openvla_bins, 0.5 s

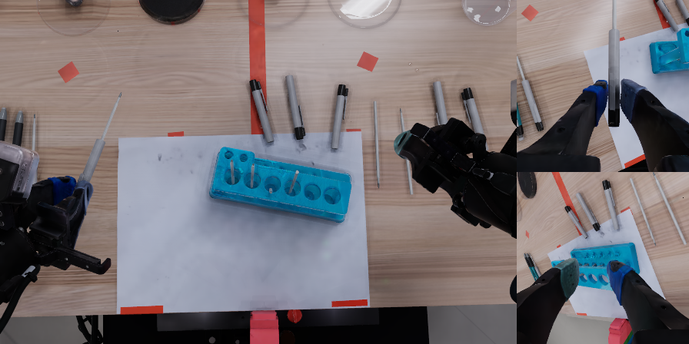R 148 -22 564, -44 -32 84, 71 45 54, 24. L -175 14 567, 35 -50 80, 93 29 -23, 9. Camera 698, 0 -13 -99

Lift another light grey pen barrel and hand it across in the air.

175 136 150 127 178 132 66 92 132 159 137 100 91 0
